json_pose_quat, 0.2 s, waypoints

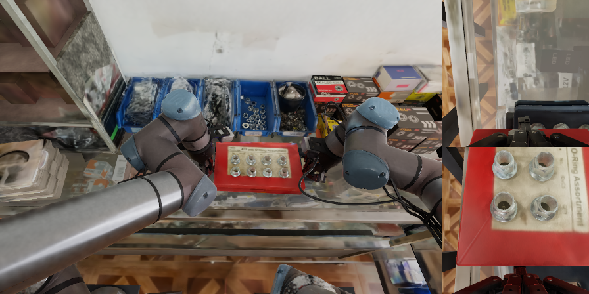R 395 -273 105, 1 20 -98, 100 -3 0, 0. L 405 30 107, -1 -20 -98, 100 -2 0, 0. Camera 77 1 759, 54 0 -84, 1 -100 1
{"right": {"position": [0.395, -0.273, 0.105], "rotation": [0.070, -0.714, -0.693, -0.072], "gripper": 0.000}, "left": {"position": [0.405, 0.030, 0.107], "rotation": [0.068, 0.711, 0.696, -0.072], "gripper": 0.000}}

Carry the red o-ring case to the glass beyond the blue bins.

{"right": {"position": [0.395, -0.295, 0.106], "rotation": [0.065, -0.699, -0.707, -0.081]}, "left": {"position": [0.407, 0.001, 0.109], "rotation": [0.079, 0.702, 0.705, -0.065]}}
